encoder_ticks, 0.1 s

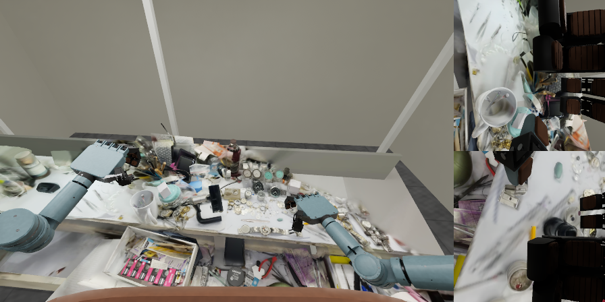R joints 141 -53 -23 84 -51 -57 -48, 461 -268 20, -16 7 -99, -96 21 17, 88, tips -75 -61 116, -99 -161 117, -76 -174 113, -14 -82 62, 5 -92 53. L joints -160 -38 8 117 43 -59 78, 508 330 251, 25 3 -97, 96 11 25, 36, tips -73 78 104, -75 122 111, -53 135 111, -12 83 62, 8 92 53. Torso joints 247. Base. Camera 57 0 698, 78 1 -63, 1 -100 -1
3654,1445,1791,2999,1464,1398,1503,88,-75,-61,116,-99,-161,117,-76,-174,113,-14,-82,62,5,-92,53,231,1614,2134,3379,2540,1375,2939,36,-73,78,104,-75,122,111,-53,135,111,-12,83,62,8,92,53,247,0,0,2048

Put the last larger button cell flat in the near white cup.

3656,1442,1791,2995,1465,1400,1503,80,-74,-64,115,-97,-158,118,-74,-171,114,-14,-81,62,5,-92,53,231,1614,2134,3379,2540,1375,2939,36,-73,78,104,-74,121,111,-53,135,111,-12,83,62,8,92,53,247,0,0,2048
